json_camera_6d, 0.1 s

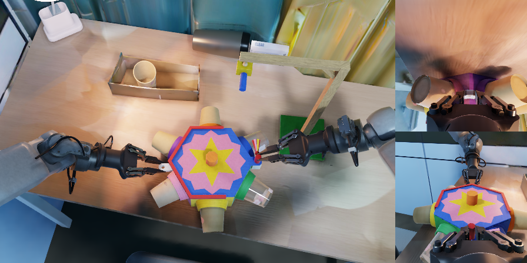R 162 65 1020, -87 25 43, -8 -92 38, 14. L -97 99 1092, 87 20 46, 0 -91 41, 22. Camera 1089, 0 -41 -91
{"right": {"position": [0.162, 0.065, 1.020], "rotation": [-0.493, -0.296, -0.818, -0.078, -0.922, 0.380], "gripper": 0.014}, "left": {"position": [-0.097, 0.099, 1.092], "rotation": [-0.501, 0.359, 0.787, -0.004, -0.911, 0.413], "gripper": 0.022}}

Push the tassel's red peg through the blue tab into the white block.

{"right": {"position": [0.161, 0.067, 1.021], "rotation": [-0.493, -0.296, -0.818, -0.077, -0.922, 0.380], "gripper": 0.027}, "left": {"position": [-0.096, 0.099, 1.092], "rotation": [-0.501, 0.359, 0.787, -0.003, -0.911, 0.413], "gripper": 0.042}}
